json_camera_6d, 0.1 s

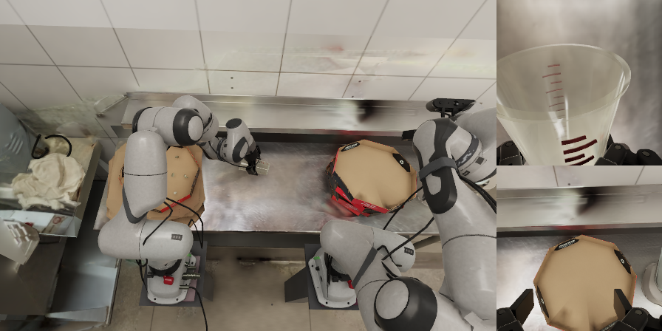R 557 -90 929, 0 -1 100, 100 5 0, 88. L 48 12 1423, 31 53 79, 27 -85 46, 72. Camera 1284, 2 -47 -88
{"right": {"position": [0.557, -0.090, 0.929], "rotation": [0.049, -0.999, -0.006, 0.999, 0.049, 0.001], "gripper": 0.088}, "left": {"position": [0.048, 0.012, 1.423], "rotation": [-0.911, -0.078, 0.404, 0.275, -0.847, 0.456], "gripper": 0.072}}

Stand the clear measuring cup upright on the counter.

{"right": {"position": [0.557, -0.090, 0.929], "rotation": [0.049, -0.999, -0.006, 0.999, 0.049, 0.001], "gripper": 0.088}, "left": {"position": [0.046, 0.012, 1.421], "rotation": [-0.912, -0.077, 0.404, 0.275, -0.843, 0.461], "gripper": 0.032}}
